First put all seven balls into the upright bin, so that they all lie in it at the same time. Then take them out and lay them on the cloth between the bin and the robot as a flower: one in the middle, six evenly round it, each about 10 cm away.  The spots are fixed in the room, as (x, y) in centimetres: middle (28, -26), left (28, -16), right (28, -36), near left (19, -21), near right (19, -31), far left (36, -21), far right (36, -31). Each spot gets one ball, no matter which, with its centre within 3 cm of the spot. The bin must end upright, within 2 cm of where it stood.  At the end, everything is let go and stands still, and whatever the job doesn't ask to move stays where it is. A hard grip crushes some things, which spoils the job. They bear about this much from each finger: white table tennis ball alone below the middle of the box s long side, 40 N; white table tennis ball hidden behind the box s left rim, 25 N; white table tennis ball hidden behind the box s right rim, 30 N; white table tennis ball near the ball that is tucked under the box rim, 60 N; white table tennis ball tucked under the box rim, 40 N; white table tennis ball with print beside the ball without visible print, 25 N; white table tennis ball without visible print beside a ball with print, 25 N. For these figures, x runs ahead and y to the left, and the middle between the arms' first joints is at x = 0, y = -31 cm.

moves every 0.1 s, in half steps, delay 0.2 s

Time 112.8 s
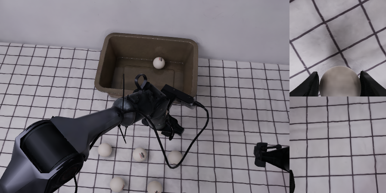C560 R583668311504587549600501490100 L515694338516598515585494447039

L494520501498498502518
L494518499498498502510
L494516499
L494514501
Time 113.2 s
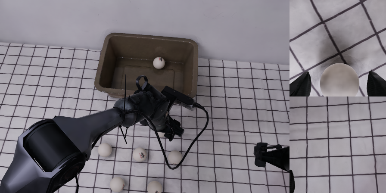C560 R583668311504587549600501490100 L515695338516598515584494447055

L494514501
L492490501502500500500
L490462503506498497500
L489414513513498492500
L488374521523498487500
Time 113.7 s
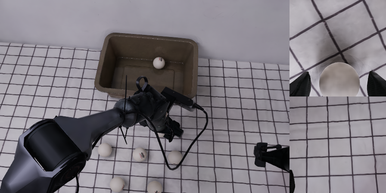C560 R583668311504587549600501490100 L514695337516598515585494447055

L482362558532492484500
L478364591538486484500
L477416635539482486500
L482456667541480485500
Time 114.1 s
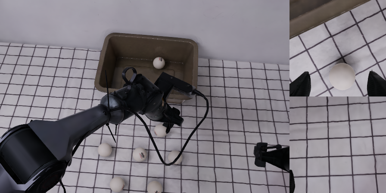C560 R583668311504587549600501490100 L513678342523594527585495448055

L486504679541482485500
L487542676537484488500
L493556654531488491500
L497556633525492491500
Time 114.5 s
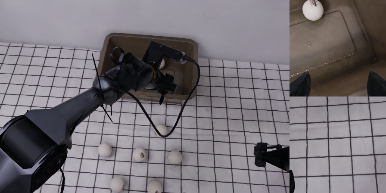C560 R583668311504587549600501490100 L510673368526584548590498456055

L504542592519496492500
L509530563513498492500
L510510535510500495500
L508494519508500497500
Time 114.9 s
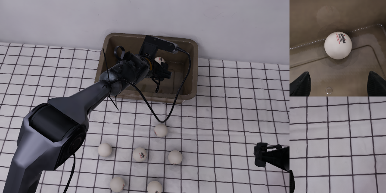C560 R583668311504587549600501490100 L509686388526576559592499460055

L503486512506500497500
L503484510
L503484508
L503484508
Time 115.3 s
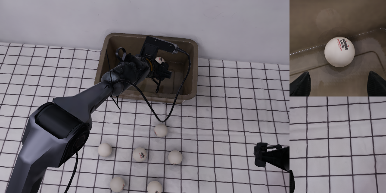C560 R583668311504587549600501490100 L510688389527576560592499460055

L501488508
L501490506
L498494504
hold
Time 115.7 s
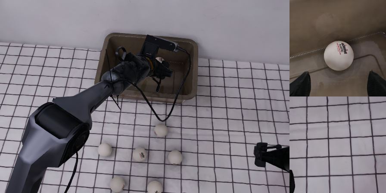C560 R583668311504587549600501490100 L511686390527575561592499460055

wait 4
L506518517
L512536537
L517548544
L514560539
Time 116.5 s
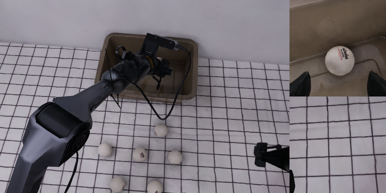C560 R583668311504587549600501490100 L512686394528573563592499460055

L508560521494498503500
L505554511494498503500
L502536500494500503495
L504522496494500503495
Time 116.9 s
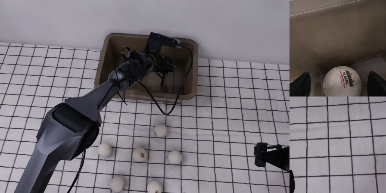C560 R583668311504587549600501490100 L514693399528572563592499460055

L501514492494500503492
L501512492496500502492
L501514492496500502492
L501514492494500503492
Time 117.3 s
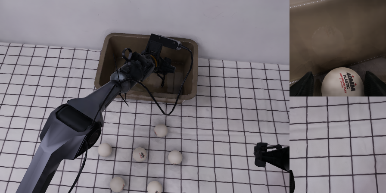C560 R583668311504587549600501490100 L514695400528573563592499460045

L501514490494500501492
L501514490494500501492
L501514492496500502492
L501514492496500502495
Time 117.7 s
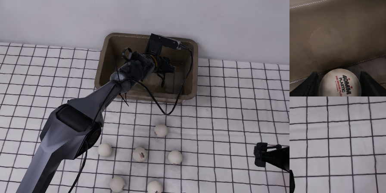C560 R583668311504587549600501490100 L514695400528573563592499460039

L499512492496500500506
L494482485
L489454477
L492456481
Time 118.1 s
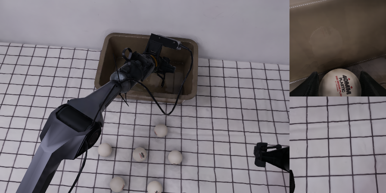C560 R583668311504587549600501490100 L514695400528573563592499460039

L497464492
L504472502
L504482502
L504484502
